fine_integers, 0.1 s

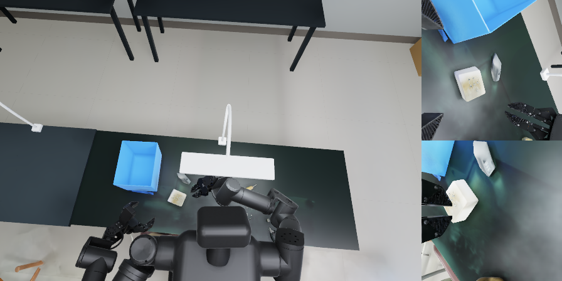R 259 117 122, -21 49 -84, -89 -45 -4, 15. L 158 333 190, 56 -41 -72, -58 -81 0, 108. Camera 51 36 1382, 38 1 -92, 7 -100 2
25946,11653,12184,-23368,14280,6489,1493,15826,33303,19020,25830,-8274,10452,10800

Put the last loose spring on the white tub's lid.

done
